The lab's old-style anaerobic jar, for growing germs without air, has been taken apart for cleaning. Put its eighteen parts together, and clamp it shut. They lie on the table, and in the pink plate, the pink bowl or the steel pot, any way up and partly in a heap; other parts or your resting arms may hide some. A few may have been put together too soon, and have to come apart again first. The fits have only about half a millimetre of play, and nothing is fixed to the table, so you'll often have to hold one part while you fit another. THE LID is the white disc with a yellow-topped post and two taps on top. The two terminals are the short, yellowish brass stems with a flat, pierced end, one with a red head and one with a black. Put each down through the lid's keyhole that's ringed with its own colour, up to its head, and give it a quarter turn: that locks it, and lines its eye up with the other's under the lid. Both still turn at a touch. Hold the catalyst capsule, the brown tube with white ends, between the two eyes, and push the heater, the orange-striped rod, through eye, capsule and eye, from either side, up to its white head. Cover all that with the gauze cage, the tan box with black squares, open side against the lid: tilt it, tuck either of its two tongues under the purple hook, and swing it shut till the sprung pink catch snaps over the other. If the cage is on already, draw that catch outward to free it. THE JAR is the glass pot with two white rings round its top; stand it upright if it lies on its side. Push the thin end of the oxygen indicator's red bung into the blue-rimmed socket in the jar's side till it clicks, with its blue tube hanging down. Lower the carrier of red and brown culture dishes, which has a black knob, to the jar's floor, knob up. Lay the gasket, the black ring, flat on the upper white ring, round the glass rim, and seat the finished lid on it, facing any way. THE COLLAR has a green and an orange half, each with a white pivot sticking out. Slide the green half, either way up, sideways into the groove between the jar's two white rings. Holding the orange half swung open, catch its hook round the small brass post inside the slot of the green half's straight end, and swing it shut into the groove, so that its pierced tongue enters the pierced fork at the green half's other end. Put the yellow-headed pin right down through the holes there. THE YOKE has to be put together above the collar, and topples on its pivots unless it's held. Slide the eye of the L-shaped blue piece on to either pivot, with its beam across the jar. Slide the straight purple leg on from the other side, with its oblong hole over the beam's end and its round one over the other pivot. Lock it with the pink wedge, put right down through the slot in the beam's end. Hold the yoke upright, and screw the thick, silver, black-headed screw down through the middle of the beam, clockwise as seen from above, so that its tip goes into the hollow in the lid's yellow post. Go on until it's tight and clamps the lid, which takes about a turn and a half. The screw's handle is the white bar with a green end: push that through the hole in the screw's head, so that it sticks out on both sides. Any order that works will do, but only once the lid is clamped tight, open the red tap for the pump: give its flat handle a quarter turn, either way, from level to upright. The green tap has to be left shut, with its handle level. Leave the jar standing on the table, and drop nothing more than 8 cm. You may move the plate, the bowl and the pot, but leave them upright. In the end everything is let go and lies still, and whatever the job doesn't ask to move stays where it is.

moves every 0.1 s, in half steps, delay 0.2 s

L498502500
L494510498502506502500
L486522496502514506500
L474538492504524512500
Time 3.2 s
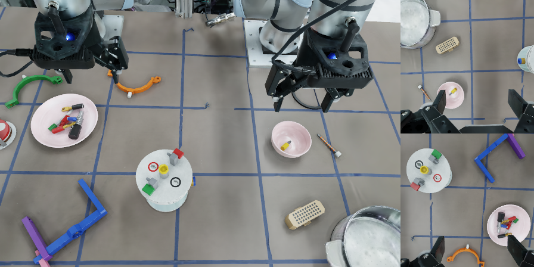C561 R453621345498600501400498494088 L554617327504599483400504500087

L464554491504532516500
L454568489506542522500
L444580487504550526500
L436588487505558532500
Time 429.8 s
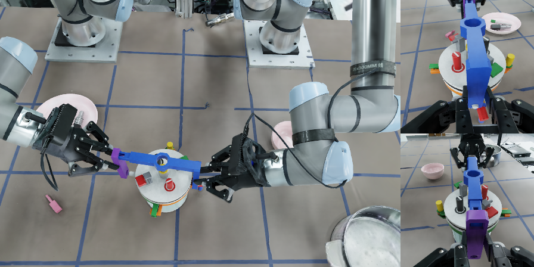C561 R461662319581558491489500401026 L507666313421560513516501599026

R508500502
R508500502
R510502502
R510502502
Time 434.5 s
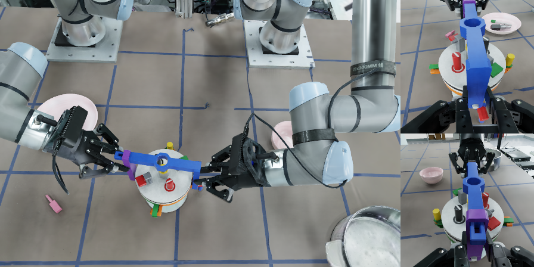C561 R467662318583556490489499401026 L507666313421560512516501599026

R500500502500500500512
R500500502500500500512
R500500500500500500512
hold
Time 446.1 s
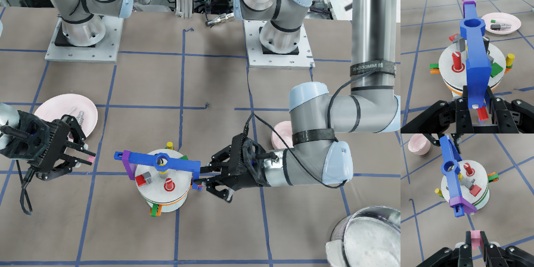C561 R450646315548587513470531410016 L507666313421560513516501599026

R502484500496498496490
R500490500
R500494500
R498494500
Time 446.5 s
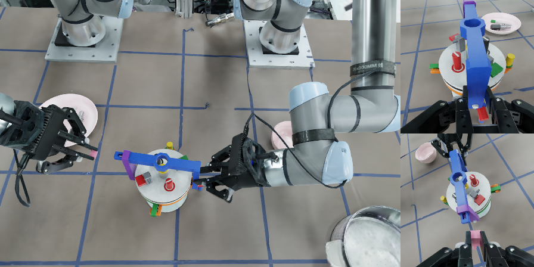C561 R452642315553584510473528408016 L507666313421560513516501599026

R498494498
R498496498
hold
hold
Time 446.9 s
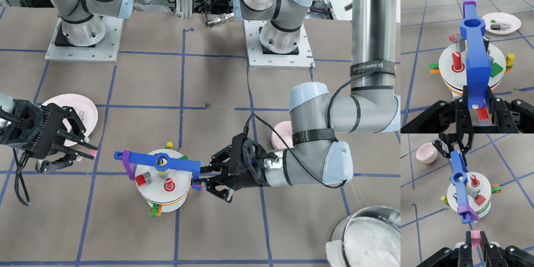C561 R452641315553584510473528408016 L507666313421560513516501599026

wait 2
R508500502496500494490
R528496506482496480490
R552486511463490463490
R572474521447484449490
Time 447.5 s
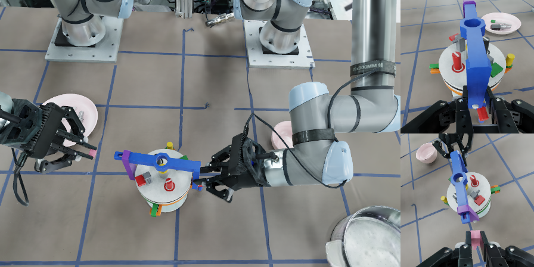C561 R452641315553584509473527408016 L507666313421560513516501599026

R578464527437482445490
R566464529443484451490
R546472523457490465490
R528482518474494478490
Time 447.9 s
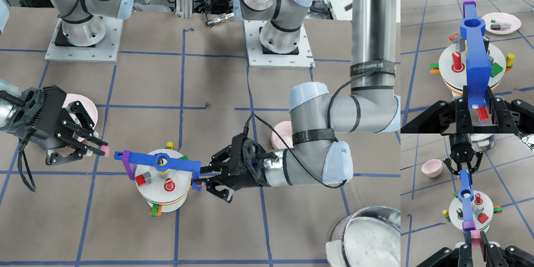C561 R459638317567574498482514403016 L507666313421560513516501599026

R516490510486496488490
R508496506494498494490
R504498504
hold
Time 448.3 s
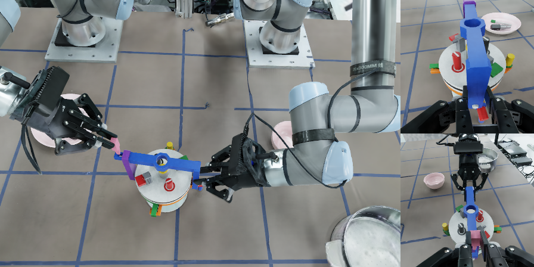C561 R463635319576565491486502401016 L507666313421560513516501599026

hold
hold
hold
hold
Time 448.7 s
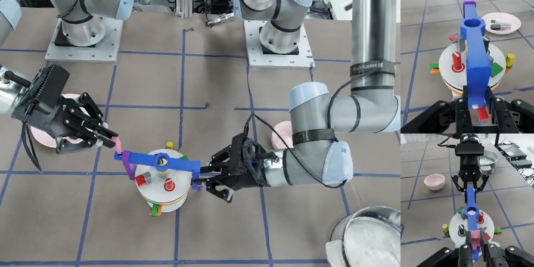C561 R464635319576564490487501401016 L507666313421560513516501599026

R500504500
R500506500
R498510500
R498512500
R498516500
R498516498
R500516498
R500516498
R500514500
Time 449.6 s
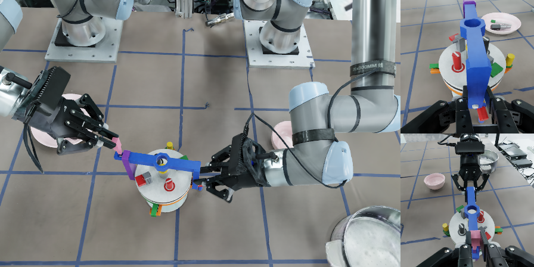C561 R463637319576564490487501401016 L507666313421560513516501599026

R500514500
R500514500
R500514500
R500516500
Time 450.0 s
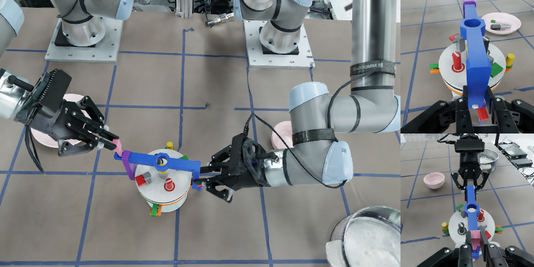C561 R463638319576564490487501401016 L507666313421560513516501599026

R500518500
R500516500
R500516500
R500516500
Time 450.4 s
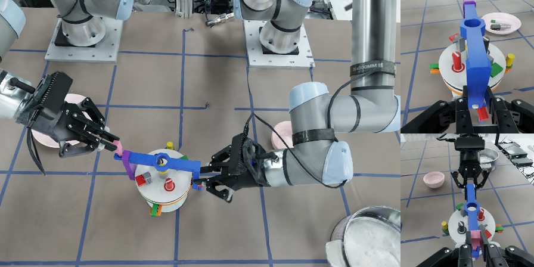C561 R463639319576564490487501401016 L507666313421560513516501599026

R500516500
R500514500
R500514500
R500514500
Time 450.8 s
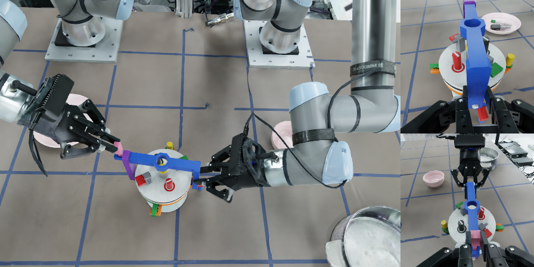C561 R463641319576564490487501401016 L507666313421560513516501599026

R500514500
R500512500
R500512500
R500510500
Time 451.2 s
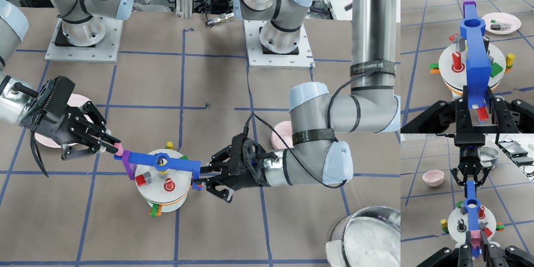C561 R463642319576564490487501401016 L507666313421560513516501599026

R500510500
R500510500
R500510500
R500512500
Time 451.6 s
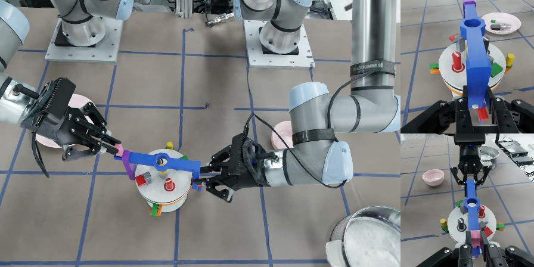C561 R463643319576564490487501401016 L507666313421560513516501599026

R500510500
R500510500
R500510500
R500510500
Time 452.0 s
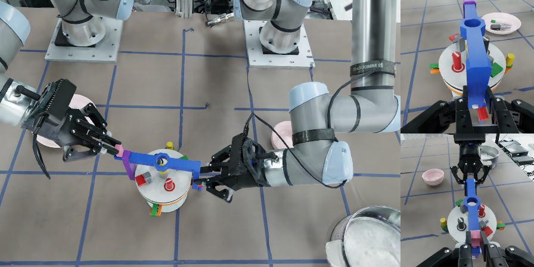C561 R463644319576564490487501401016 L507666313421560513516501599026

R500508500
R500506500
R500504500
R500504500
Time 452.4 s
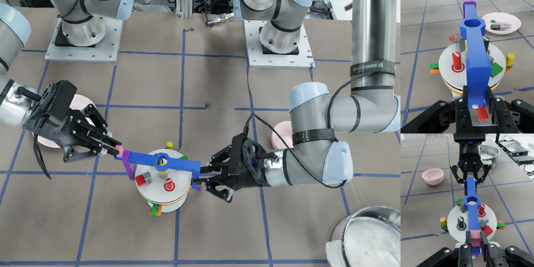C561 R463645319576564490487501401016 L507666313421560513516501599026

hold
hold
hold
hold
hold
R500502500
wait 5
R500502500500502500514
R500502500500502500512
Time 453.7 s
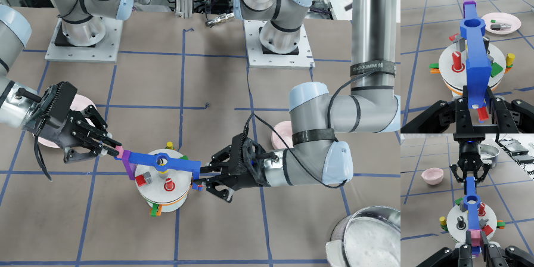C561 R463645319576564490487501401016 L507666313421560512516501599026

R500502500500502500512
R500502500500500500512
R500502502500500500511
hold
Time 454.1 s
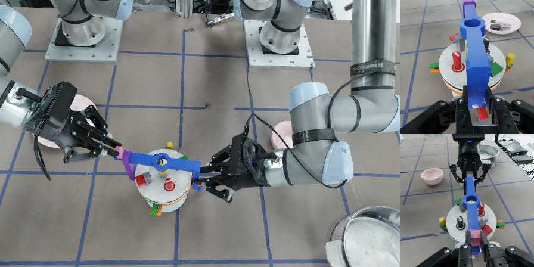C561 R463646319576564490486501401022 L507666313421560512516501599026

R496488500
R492478500
R486468502
R482460500
R484466500
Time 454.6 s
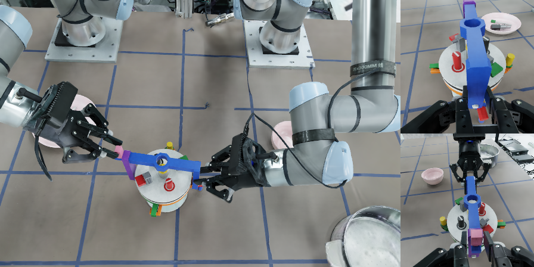C561 R463645319576564490486502401027 L507666313421560512516501599026

R488474500
R492484500
R496490498
R498492498
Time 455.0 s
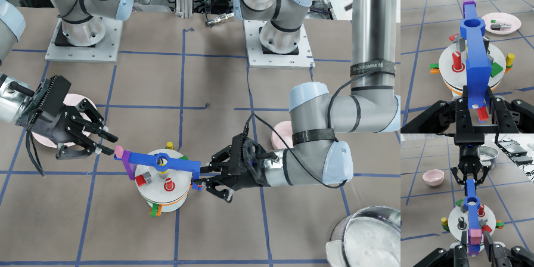C561 R462642320576564490486501401027 L507666313421560512516501599026

R498494498
R500496498
hold
hold
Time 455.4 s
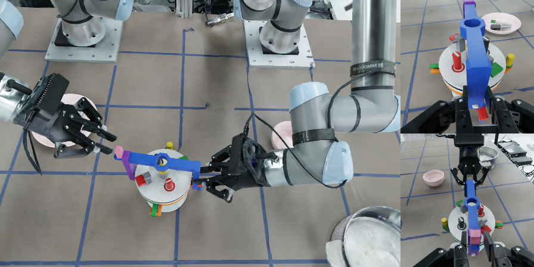C561 R461641320576564490486501401027 L507666313421560512516501599026

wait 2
R498506502498498502500
R488520508494490508500
R476540516490480516500
R458562529486466526500
R443580541483452534500
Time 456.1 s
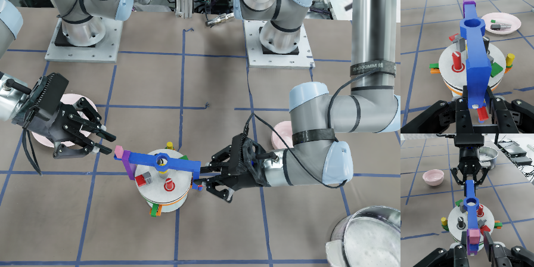C561 R461641320576565490487500401027 L507666313421560512516501599026

R429592551481438540500
R417596561481426542500
R409594567481420540500
R407584571485418538500
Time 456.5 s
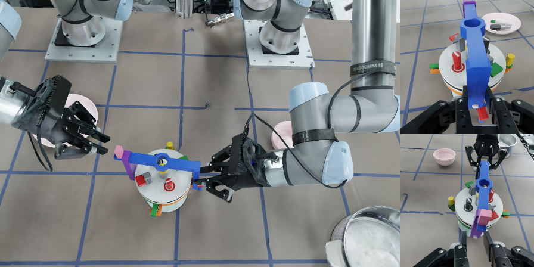C561 R455650324568574498505492400027 L507666313421560512516501599026

R411572569489420532500
R423558561492430526500
R441542547496446518500
R461526533498464510500
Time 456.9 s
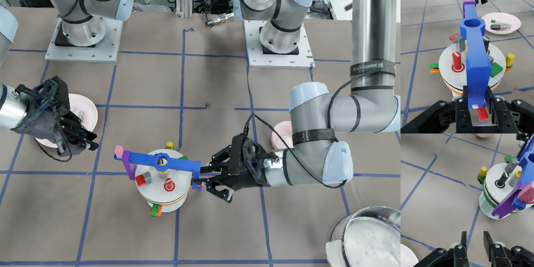C561 R444660332553584512539489408027 L507666313421560512516501599026

R476516520500478506500
R488508510500488502500
R494506506500494502500
R498504504
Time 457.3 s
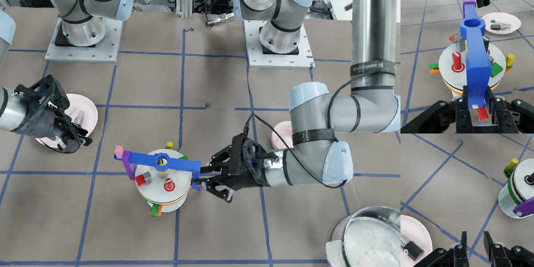C561 R438663336545587520555490417027 L507666313421560512516501599026

hold
hold
R498506504500496500500
R488520512500486504500
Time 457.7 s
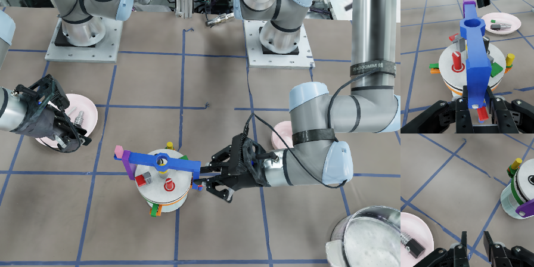C561 R438664336544587520557490418027 L507666313421560512516501599026

R474538522500470506500
R457558537502450510500
R441576549502432512500
R427586559506416512500
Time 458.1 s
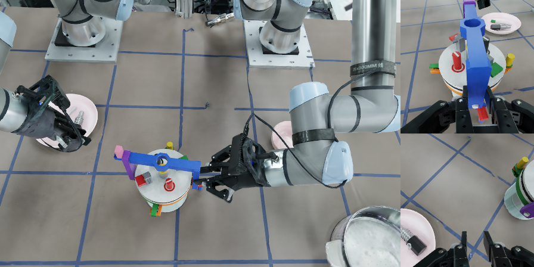C561 R436666338542588523561491421027 L507666313421560512516501599026

R417588565508406512500
R411586567512400510500
R409578565514400506500
R415566557516406504500
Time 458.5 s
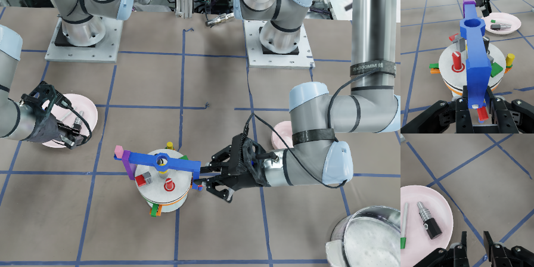C561 R428676344528589535583496445027 L507666313421560513516501599026

R425554549516420500500
R445538537514440500500
R462526525510460500500
R478514514508478500500
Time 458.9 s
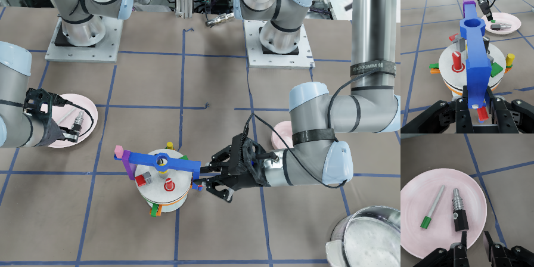C561 R418684351509587548598500481027 L507666313421560513516501599026

R490508508504488500500
R496504504
hold
hold
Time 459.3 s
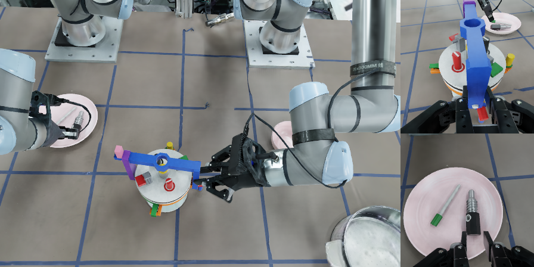C561 R415687354503586552600501494027 L507666313421560513516501599026

hold
hold
R500506504500502500511
R500512508500502500511
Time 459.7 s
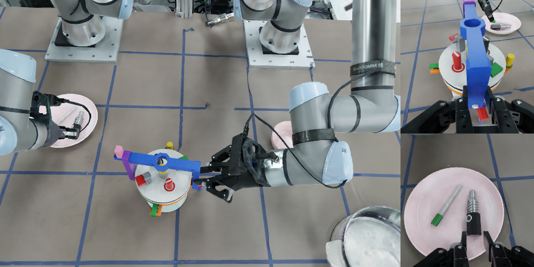C561 R414687354502585552600501495027 L507666313421560513516501599026

R502524514500502500511
R502532520500502500511
R500530518500500500506
R500532522
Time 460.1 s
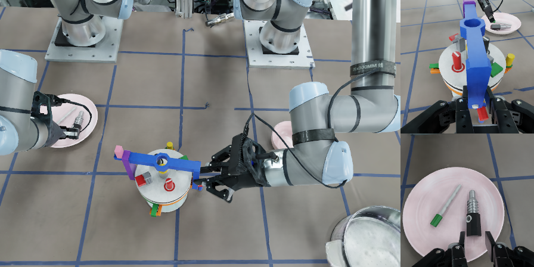C561 R415688354502585552600501494035 L507666313421560513516501599026

R500534522
R500534522
R500536524
R500536522
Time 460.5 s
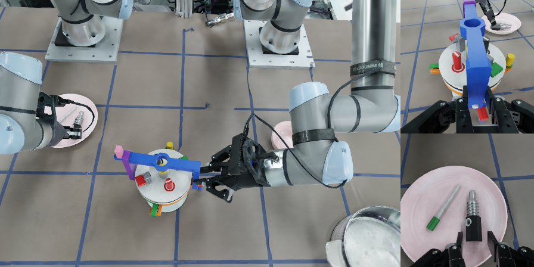C561 R415692357502585552600501495038 L507666313421560512516501599026

R500532520
R498528518
R498524516
R498518512
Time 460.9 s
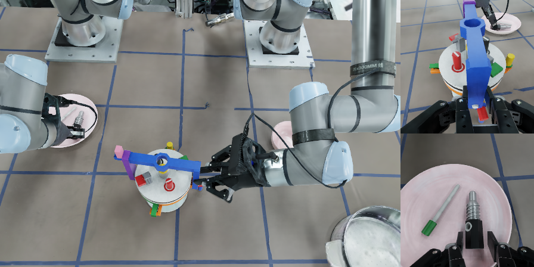C561 R415696359502585552600501495038 L507666313421560513516501599026

R498512508
R498508504500502500462
R498504502500502500462
R498502502500502500462
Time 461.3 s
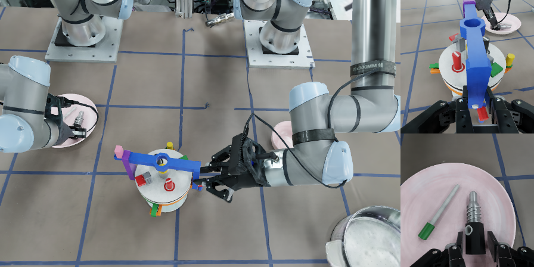C561 R415698361502585552600501495038 L507666313421560512516501599026

hold
R500500500500500500469
R500500500500500500473
R500488500500500500473
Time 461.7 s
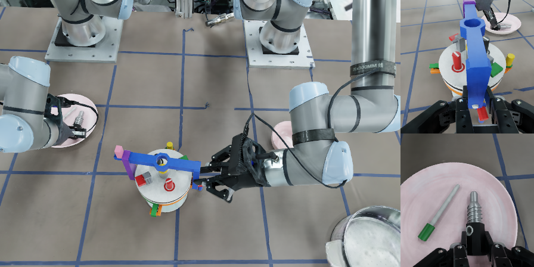C561 R415698361503585552600501494028 L507666313421560512516501599026

R502478500500500500473
R502466500
R502456498
R500458496
R500456496
R500456496
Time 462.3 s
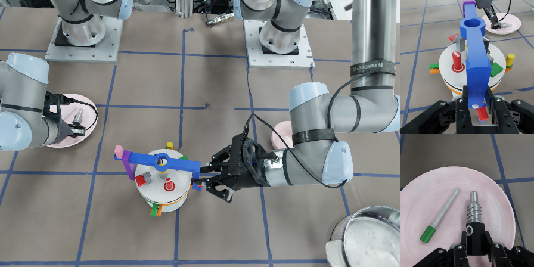C561 R415696361503585552600500494028 L507666313421560512516501599026

R500464496
R500474496
R500482496
R500488496
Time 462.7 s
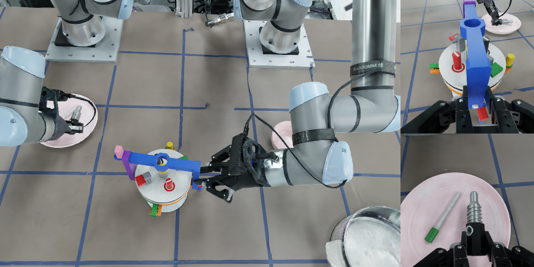C561 R415691361503585552600500494028 L507666313421560512516501599026

R500492496
R500494496
R500494498
R500496498
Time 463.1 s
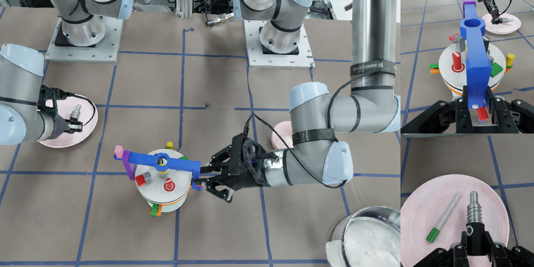C561 R415690361503585552600500494028 L507666313421560512516501599026

hold
hold
hold
hold
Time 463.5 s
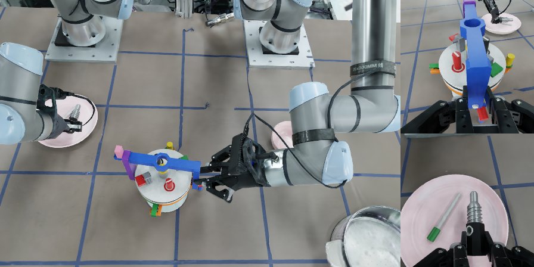C561 R415689361503585552600500494028 L507666313421560512516501599026

hold
R506500498500498498490
R520492494496494490490
R540482485488488478490
R566466475479482464490
R591448463469474452490
R615430454459464441490
R635410448449456431490
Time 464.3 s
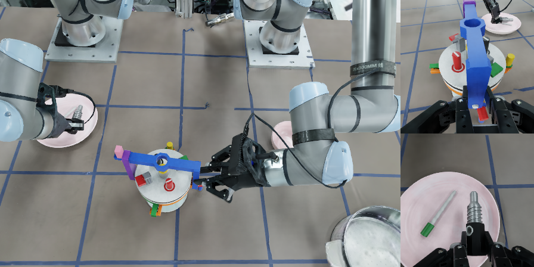C561 R419687359507587548600493498028 L507666313421560512516501599026

R651388442439446425490
R663368441431440421490
R669348443421434421490
R671332449415432423490
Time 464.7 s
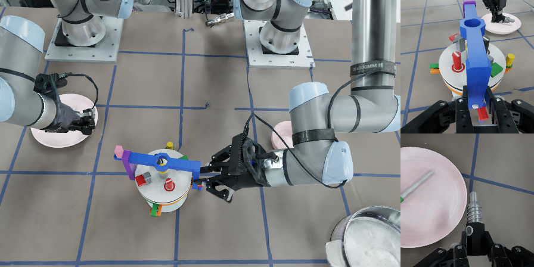C561 R434678353525591533593468519028 L507666313421560512516501599026

R667320457411430425490
R658314467409432431490
R646314480411436437490
R628324490415442445490
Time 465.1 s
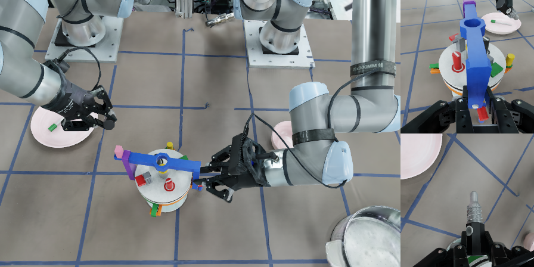C561 R454658346548587513569454556028 L507666313421560512516501599026

R610340498423450455490
R588366505435458465490
R564402507452470475490
R540436507468480483490
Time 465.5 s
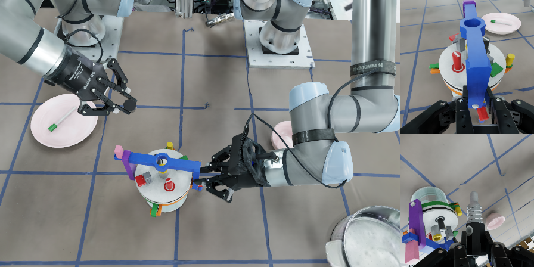C561 R470637344566575498541466584028 L507666313421560512516501599026

R522464506482488490490
R512482504492494494490
R506492502
R504498502
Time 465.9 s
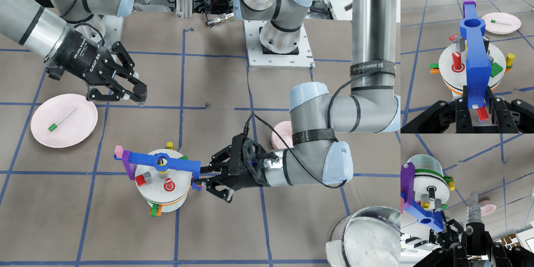C561 R476628345573568493530477593028 L507666313421560512516501599026

hold
hold
R506500482496498498490
R521502436484492492490
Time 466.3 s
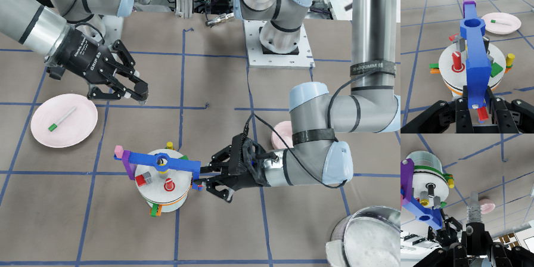C561 R476627345573568493529478593028 L507666313421560512516501599026

R542508377470482486490
R561516329456476479490
R571524313452472477490
R565526337456474479490
R546522385468482485490
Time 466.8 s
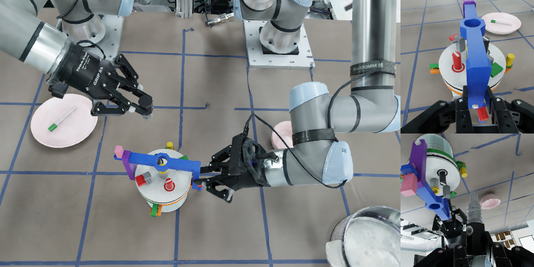C561 R481627333577563491522486596028 L507666313421560512516501599026

R529516430480488490490
R515510462490494496490
R508506480
R504504490
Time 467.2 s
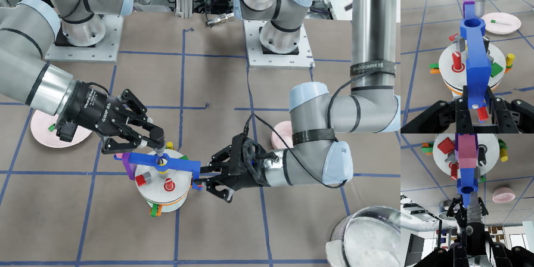C561 R487630317582556489513499599028 L507666313421560512516501599026

R502502494
hold
hold
hold
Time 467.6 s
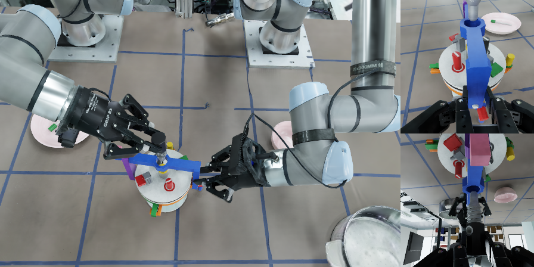C561 R488630316583555489512501599028 L507666313421560512516501599026

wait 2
R498504502
R498506502
R500512502500500502490
R500520502
R500518502
R500522502
R500522502
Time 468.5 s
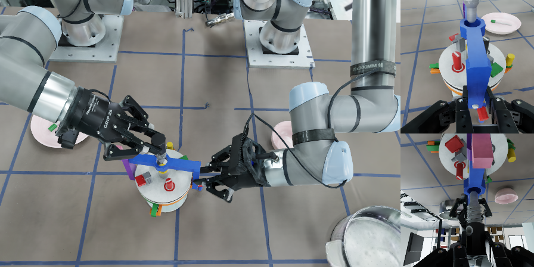C561 R488631315582556489512501599028 L507666313421560512516501599026

R500522502
R500520502
R500518502
R500518502
